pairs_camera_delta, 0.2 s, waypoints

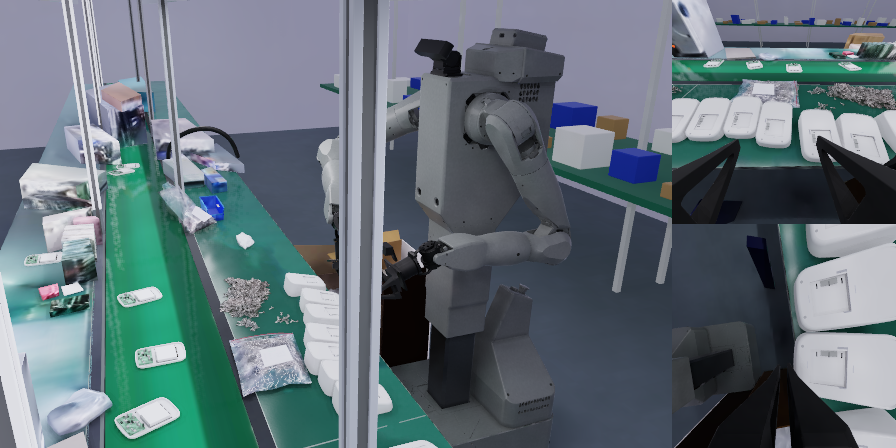R 35 199 1862, 8 99 -6, -98 7 -19, 8. L 94 183 1667, -87 45 -19, -36 -31 88, 89. Camera 883, 0 -94 -34

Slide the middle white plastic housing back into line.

R: position x=-1 y=+21 z=+4 rotation rx=+0.1 ry=+0.5 rz=-0.1 grip=+1 | L: position x=-1 y=-3 z=-1
